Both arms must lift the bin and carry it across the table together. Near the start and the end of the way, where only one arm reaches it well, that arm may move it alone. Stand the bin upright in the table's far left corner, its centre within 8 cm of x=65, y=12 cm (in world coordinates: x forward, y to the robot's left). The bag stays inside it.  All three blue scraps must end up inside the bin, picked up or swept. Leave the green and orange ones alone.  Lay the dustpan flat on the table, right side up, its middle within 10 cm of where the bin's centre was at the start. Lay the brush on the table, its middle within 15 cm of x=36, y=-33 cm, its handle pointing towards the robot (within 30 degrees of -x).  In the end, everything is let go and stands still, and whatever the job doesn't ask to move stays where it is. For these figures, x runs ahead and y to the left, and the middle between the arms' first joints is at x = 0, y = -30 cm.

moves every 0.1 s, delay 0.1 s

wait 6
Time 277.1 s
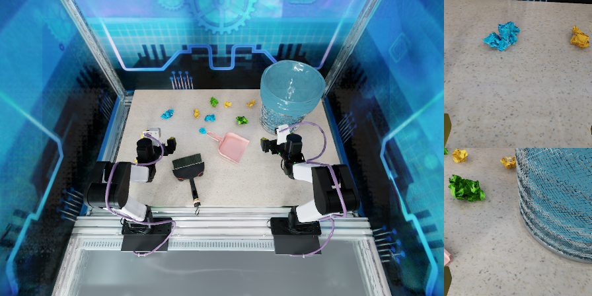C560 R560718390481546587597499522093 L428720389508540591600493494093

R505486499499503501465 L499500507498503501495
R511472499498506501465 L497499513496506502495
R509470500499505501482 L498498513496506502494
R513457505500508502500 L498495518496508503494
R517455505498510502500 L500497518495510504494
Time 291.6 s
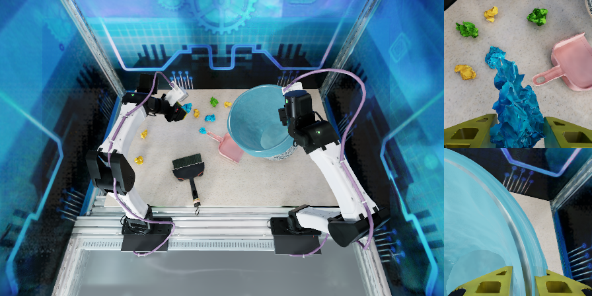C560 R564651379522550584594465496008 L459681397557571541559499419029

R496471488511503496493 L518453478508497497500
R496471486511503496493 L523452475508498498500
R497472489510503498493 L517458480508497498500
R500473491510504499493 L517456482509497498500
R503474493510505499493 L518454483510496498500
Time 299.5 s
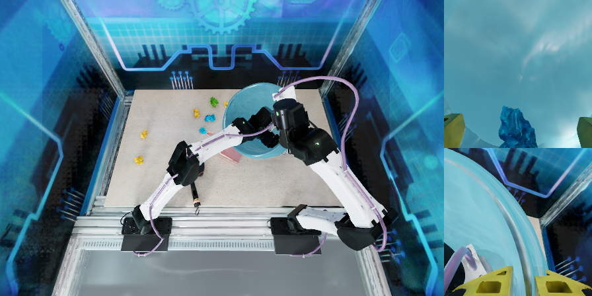C560 R557642371524537590590457494008 L554708385556572540557501418074

L467427476504500495500
L475427482505500494500
L473427482505500494500
L469439479502500497500
L460446473500500500500
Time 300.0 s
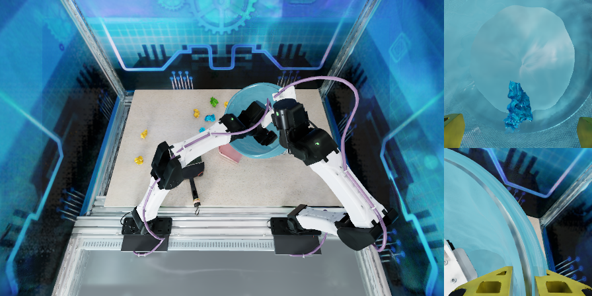C560 R557642371524537590590457494008 L545688378560568542557501418074

L456441469501500499500
L455434468502500497500
L455432468503500495500
L455435471504500495500
L454441472504500495500
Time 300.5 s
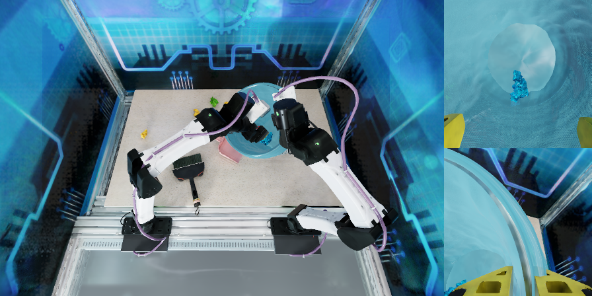C560 R557642371524537590590457494008 L531665369563563545558501418074

L453459485502497497500
L451474497500495499500
L450486509498493500500
L452499518497491502500
L455504520497492502500
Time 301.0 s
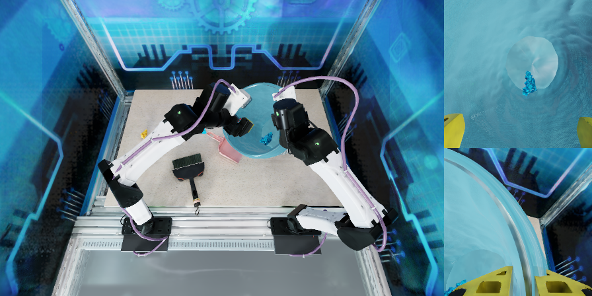C560 R557642371524537590590457494008 L517650366565557550561500421074

L457506520497492502500
L468502513498495501500
L469500512499495500500
L468499514499495500500
L462501519499493500500
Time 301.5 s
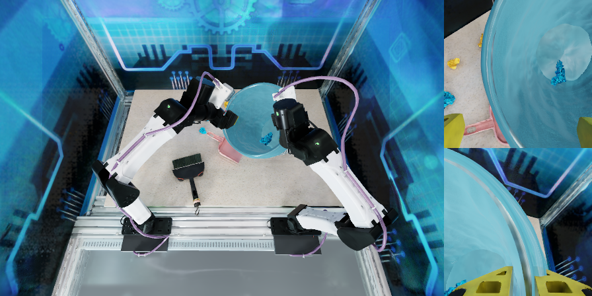C560 R557642371524537590590457494008 L504655376557562554570498429074

L469497515500494500500
L473501515499494500500
L475504516499493500500
L470510523498490501500
L476509519499492501500
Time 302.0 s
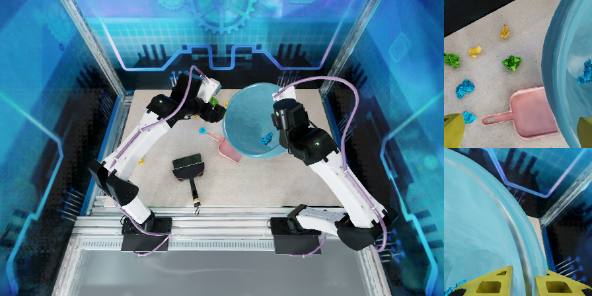C560 R557642371524537590590457494008 L491659385550565558578496438074

L480513522499490500500
L483520526498487501500
L481527532497484501500
L484520528498486501500
L485523528498484501500
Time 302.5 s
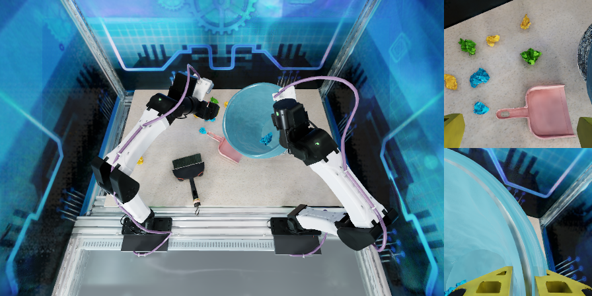C560 R557642371524537590590457494008 L485667392542568560585494447074

L486525530499482502500
L486528532498481502500
L487535534497479503500
L487538534497477503500
L488534531498478503500
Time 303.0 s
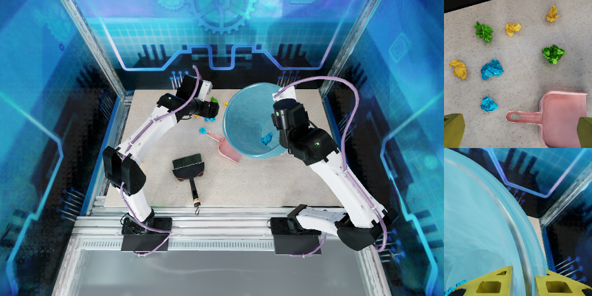C560 R557642371524537590590457494008 L483679400530573561592493462074

L491533530499477502500
L494532529499477502500
L496529528499478502500
L498527529500478502500
L501524528501478502500
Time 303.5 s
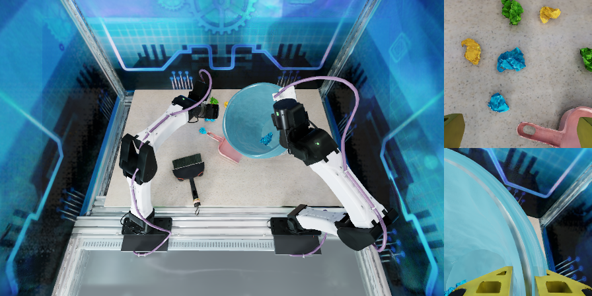C560 R557642371524537590590457494008 L481696410512579560599495486074

L501522525501479503500
L501526523499479504500
L497528519498480504500
L495528515497481505500
L492523509496484506500
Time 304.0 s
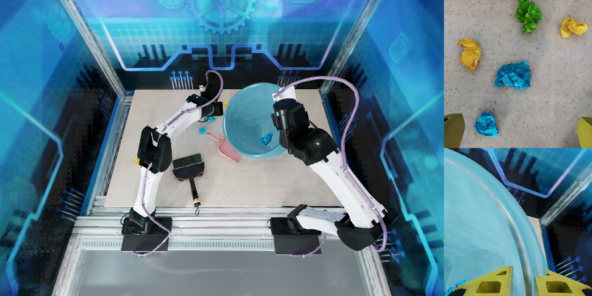C560 R557642371524537590590457494008 L484708420500580560600495507074

L493518506497486506500
L493514504497488506500
L493513502497490506500
L493513501497491506500
L492513498497492507500
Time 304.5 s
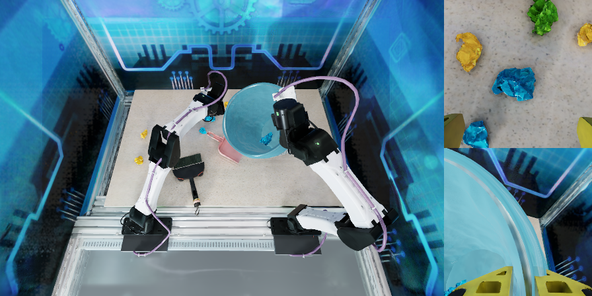C560 R557642371524537590590457494008 L484715425492581557598495520074

L492512498497492507500
L493511499497493507500
L493511499497493506500
L492510497497494507500
L491508495497495507500
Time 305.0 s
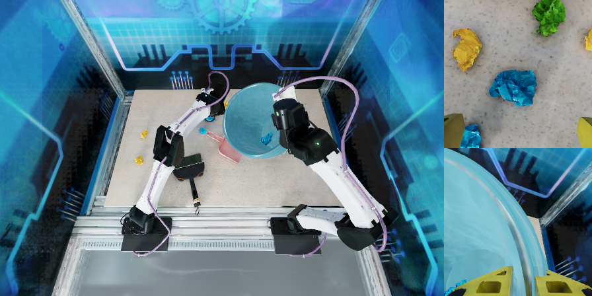C560 R557642371524537590590457494008 L485718426489582555596496526074

L491506495498496507500
L491504495498497507500
L492503495499497507500
L492503495499498507500
L492503495499498506500
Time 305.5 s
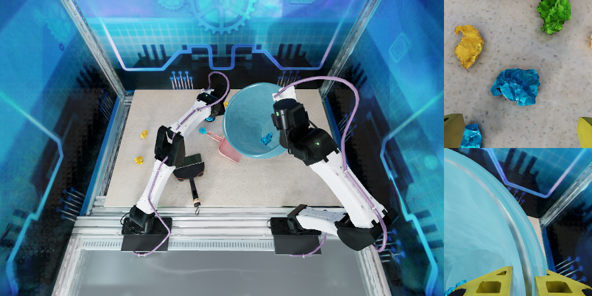C560 R557642371524537590590457494008 L484719426487583554596496528074

L494503496499498505500
L495504497498499504500
L497503498499499503500
L498502499
hold
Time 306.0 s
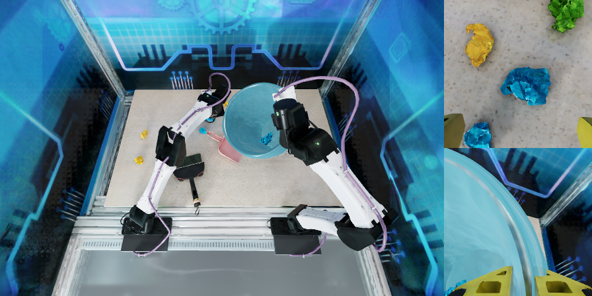C560 R557642371524537590590457494008 L483720425482583553596502529074

hold
hold
L501513505500501499513
L501527510500501499513
L501528511500501499507
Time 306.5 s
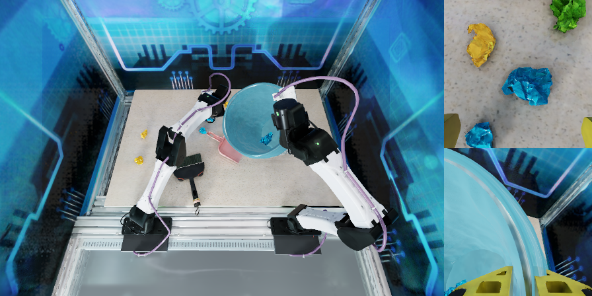C560 R557642371524537590590457494008 L483721425481582553595503530083

L500534514
L500533515
L500529515
L498525515
L497518515
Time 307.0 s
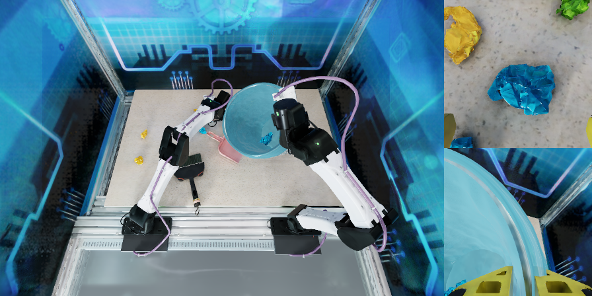C560 R557642371524537590590457494008 L484731427481583552596504529087

L496516514
L494515514
L495514513
L495512513
L496511513
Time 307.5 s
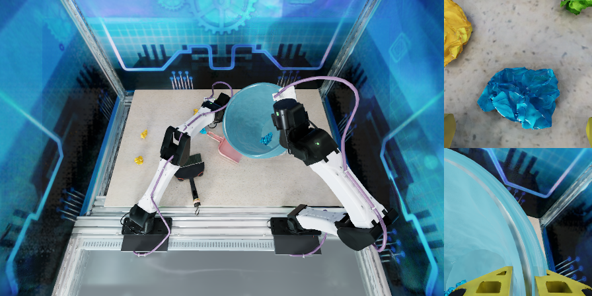C560 R557642371524537590590457494008 L483737429480583552596504529087

L496510514501502498500
L496508513502502498500
L497505513502501497500
L498501512502501497500
L497501510501501497500
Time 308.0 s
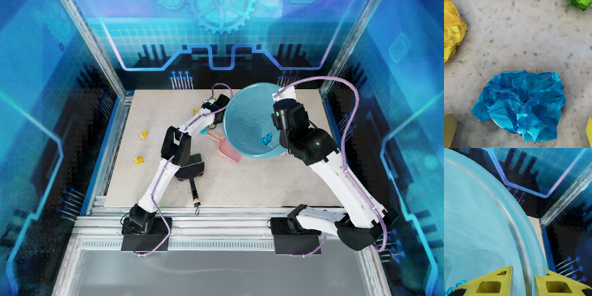C560 R557642371524537590590457494008 L483740430480583552596505529087

L497501510501501497500
L497500510501501497500
L499500509501501497500
L501500506501501498500
L503499503
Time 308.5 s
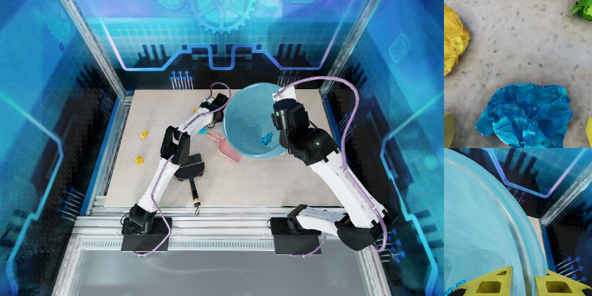C560 R557642371524537590590457494008 L481740432481583553596504529087

L504499500
L503500500
L502500499
L502500499
hold
hold
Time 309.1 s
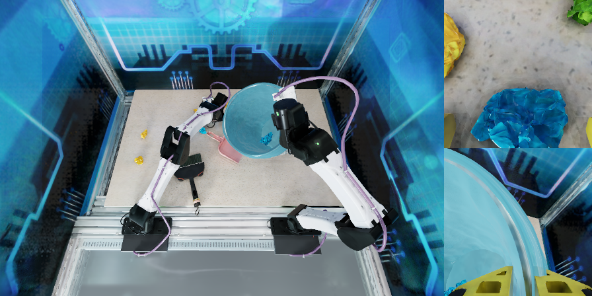C560 R557642371524537590590457494008 L482740433482583553596502528087

hold
hold
L500500499500500500495
L499500499500500500495
L499501499500500500494
L499501499500500500494
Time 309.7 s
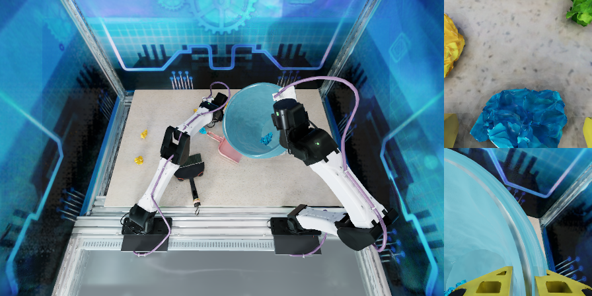C560 R557642371524537590590457494008 L482740433482583553596502528082

L499501499500500500494
L499501498500500500494
L499500498500500500494
L500497499500500500494
L498497498499500501494
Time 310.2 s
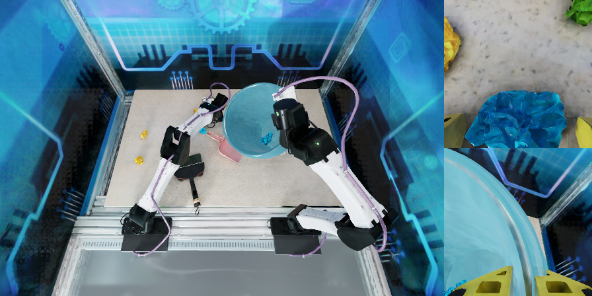C560 R557642371524537590590457494008 L482741433483582554596501528071

L498497497499500501494
L498497497499500501494
L498497497499500501494
L498497497499500501494
L498497497499500501494
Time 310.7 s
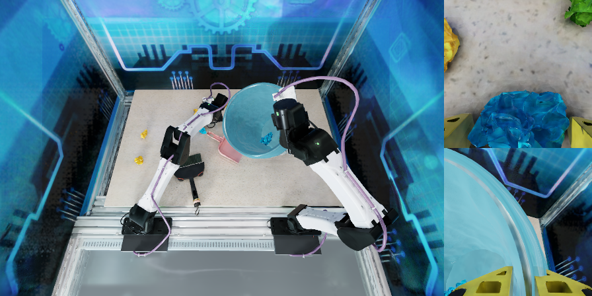C560 R557642371524537590590457494008 L482741434483582554596501528061

L498497498499500501494
L499497499499500500494
L499497499499500500495
L499496499500500500495
L500497499500500500507
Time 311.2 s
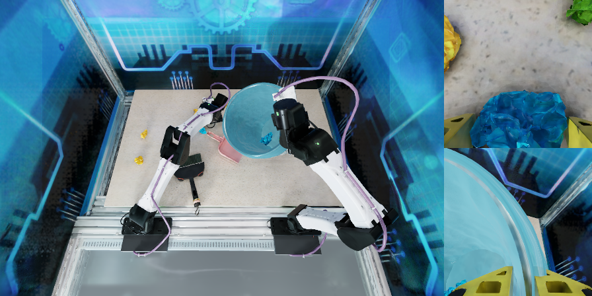C560 R557642371524537590590457494008 L482741433483583554596502528057

L501497500
L501497502
L501497502
L501497502
L501497502
L501497502
L501497502
L501497502
L501497501
L501498501
L501498501
L501498501
